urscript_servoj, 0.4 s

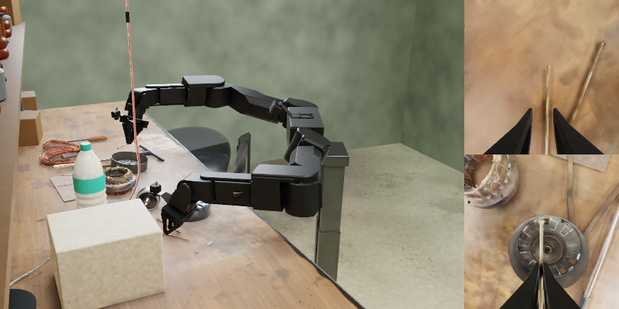R joints -102 13 101 -41 -106 25 72, 760 -69 123, 22 30 -93, 79 -61 -1, 5. L joints 113 -84 -117 100 91 -6 -58, 520 443 28, 43 -17 -89, -36 -93 0, 23. Torso joints 40. Base. Camera 251 1788 756, 6 -94 -34, -100 -6 0
servoj([-1.7777, 0.2352, 1.7618, -0.7226, -1.8501, 0.4413, 1.2580]) # right
rq_move(243) # right
servoj([1.9769, -1.4717, -2.0482, 1.7507, 1.5905, -0.1003, -1.0144]) # left
rq_move(196) # left
set_torso([0.040])
set_base([0.000, 0.000, 0.0000])

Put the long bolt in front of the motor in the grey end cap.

servoj([-1.7777, 0.2352, 1.7618, -0.7226, -1.8501, 0.4372, 1.2588]) # right
rq_move(255) # right
servoj([1.8898, -1.4717, -1.9782, 1.7507, 1.5841, -0.1048, -1.0138]) # left
